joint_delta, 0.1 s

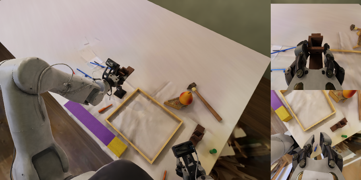R joints 12 -27 14 -133 6 13 66, 344 -82 215, 35 51 -79, 86 -51 4, 18. L joints -62 -54 103 -117 -56 6 47, 520 418 166, 94 8 -33, 8 -100 0, 48. Camera 177 17 868, 38 33 -86, 66 -75 0

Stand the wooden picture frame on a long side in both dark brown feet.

R478376472527475499500499 L500500500500500500500456
